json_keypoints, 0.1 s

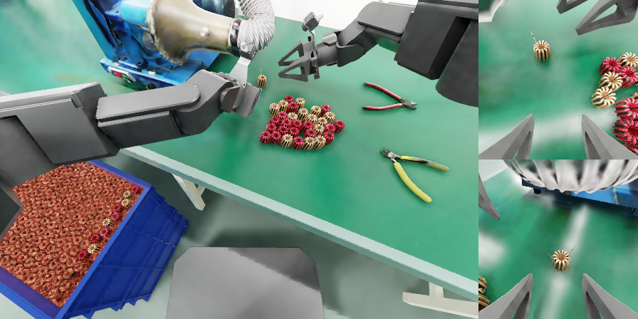R 714 -96 65, 8 90 -43, 100 -8 2, 48. L 607 3 57, 64 -43 -64, -56 -83 0, 47. Base. Camera 220 24 407, 50 0 -87, 1 -100 0
{"right": {"points": [704.8, -203.9, 116.9, 680.2, -93.7, 64.0, 747.8, -98.8, 65.4]}, "left": {"points": [530.3, 53.9, 134.3, 588.2, -25.1, 57.2, 625.6, 30.7, 57.4]}, "base": [0.0, 0.0, 0.000]}

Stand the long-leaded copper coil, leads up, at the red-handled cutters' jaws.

{"right": {"points": [706.3, -198.0, 115.2, 682.2, -86.3, 65.1, 750.4, -91.9, 66.6]}, "left": {"points": [530.3, 53.9, 134.3, 588.0, -25.4, 57.2, 625.8, 31.1, 57.4]}}
